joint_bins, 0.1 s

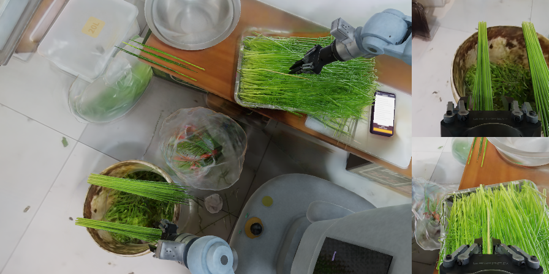R joints -126 42 73 105 46 -30 -27, 243 -516 119, 50 15 -85, 14 -99 -9, 15. L joints 54 -66 11 -112 -73 27 -79, 425 139 88, 56 14 -82, 26 -97 0, 58. Camera 311 8 1010, 10 -22 -97, -91 -42 0

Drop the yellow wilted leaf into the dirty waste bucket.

124 123 128 127 132 128 131 37 127 129 129 128 128 127 128 144
